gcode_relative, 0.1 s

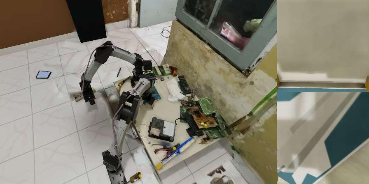R 349 5 43, -5 11 -99, 57 -81 -13, 94. L 402 157 13, -3 -25 -97, 100 -10 0, 88. Camera 55 -517 938, 26 54 -80, 90 -44 0

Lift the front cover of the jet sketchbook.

T1 G91 G1 X0.2 Y0.3 Z-2.2 A0.0 B-0.3 C0.2 S94.0
T2 G91 G1 X0.0 Y0.0 Z0.0 A0.0 B0.0 C0.0 S87.8
